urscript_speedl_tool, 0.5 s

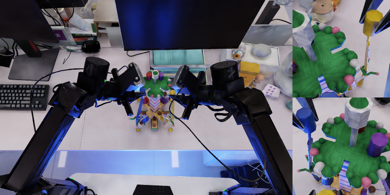R 73 595 294, -75 57 34, 41 0 91, 18. L -31 598 305, 77 58 28, 35 0 -94, 18. Camera 945, -2 90 43, 100 3 0

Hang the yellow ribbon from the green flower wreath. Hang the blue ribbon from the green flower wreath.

speedl(in_tool([0.000, 0.000, 0.000, 0.00, 0.00, 0.00]), a=5) # right
rq_move(241) # right
speedl(in_tool([0.028, -0.022, 0.044, 0.00, 0.00, 0.00]), a=5) # left
rq_move(243) # left
